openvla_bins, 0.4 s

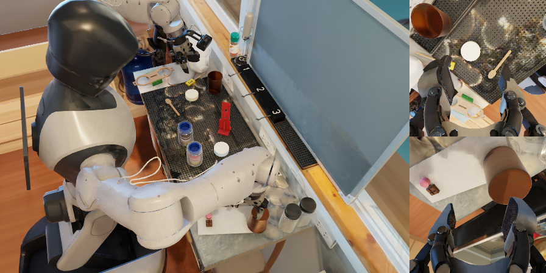R 140 233 1042, 0 62 78, 94 27 -21, 68. L -59 -291 1338, 34 69 64, -40 72 -57, 60. Camera 1082, 0 -62 -78

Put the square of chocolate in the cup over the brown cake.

81 128 128 128 104 97 112 128 128 128 128 128 128 129
